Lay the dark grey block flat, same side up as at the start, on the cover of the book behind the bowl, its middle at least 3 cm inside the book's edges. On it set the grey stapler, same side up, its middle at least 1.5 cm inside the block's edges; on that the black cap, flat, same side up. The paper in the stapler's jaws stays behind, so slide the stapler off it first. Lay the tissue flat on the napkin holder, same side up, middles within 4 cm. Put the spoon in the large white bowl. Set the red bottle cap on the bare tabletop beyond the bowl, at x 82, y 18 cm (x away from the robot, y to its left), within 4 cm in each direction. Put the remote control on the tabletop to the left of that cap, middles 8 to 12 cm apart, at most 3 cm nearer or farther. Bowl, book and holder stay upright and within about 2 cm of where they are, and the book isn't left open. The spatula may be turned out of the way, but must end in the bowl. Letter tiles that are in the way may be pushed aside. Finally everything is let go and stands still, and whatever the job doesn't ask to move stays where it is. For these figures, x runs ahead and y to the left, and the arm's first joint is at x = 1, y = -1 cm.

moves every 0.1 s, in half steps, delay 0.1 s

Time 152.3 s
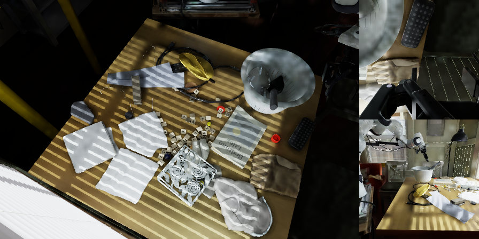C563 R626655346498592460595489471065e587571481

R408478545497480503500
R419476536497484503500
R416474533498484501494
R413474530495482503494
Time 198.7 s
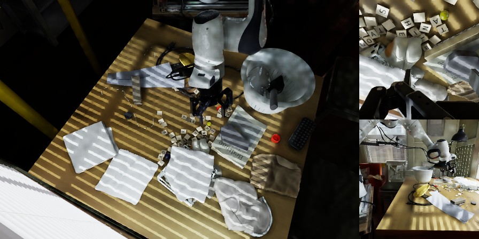C563 R530683339512590458595502531080e544570465

R440480543525506507500
R452480532519504507500
R450480532519504507492
R447484533521504506492
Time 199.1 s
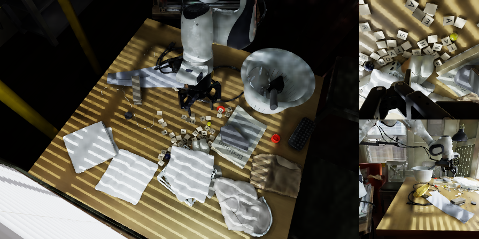C563 R520681346509594468596501528079e543567467

R438484537525504507493
R452484524519504505500
R447484518519504507500
R445488518519504507500
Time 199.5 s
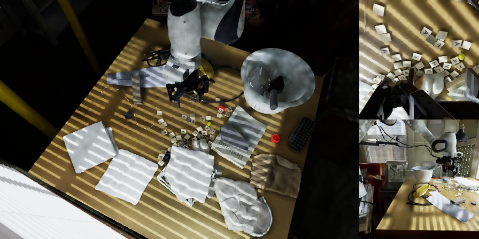C563 R510680354506598480597499526072e541565468

R434490521523504508500
R445492510517504507500
R442494509519504507492
R435500509521504508492
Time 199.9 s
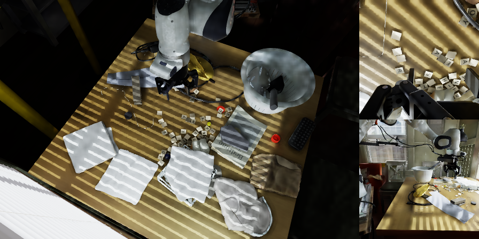C563 R500678361504600491597498523070e539565468

R426506511523504508494
R438510499518502509500
R434516498518502509500
R431522501520502510500
